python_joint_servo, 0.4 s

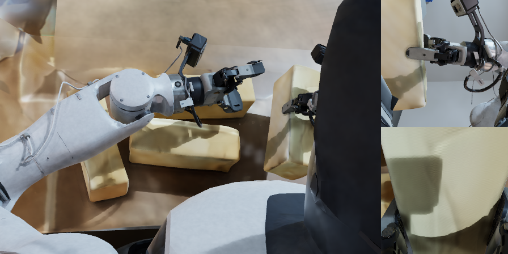R joints -103 61 102 -129 92 28 17, 337 -219 155, 20 10 -98, -25 -96 -15, 87. L joints 43 -52 -28 -106 -51 0 -24, 375 -83 224, 17 -98 1, 0 1 100, 114. Camera 11 200 847, 39 -21 -90, -8 -98 20
right.servo_j([-1.795, 1.070, 1.779, -2.251, 1.613, 0.493, 0.303])
right.gripper.move(0.087)
left.servo_j([0.745, -0.903, -0.495, -1.858, -0.892, -0.001, -0.412])
left.gripper.move(0.114)

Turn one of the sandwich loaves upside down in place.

right.servo_j([-1.650, 0.867, 1.700, -2.185, 1.534, 0.305, 0.489])
right.gripper.move(0.047)
left.gripper.move(0.113)
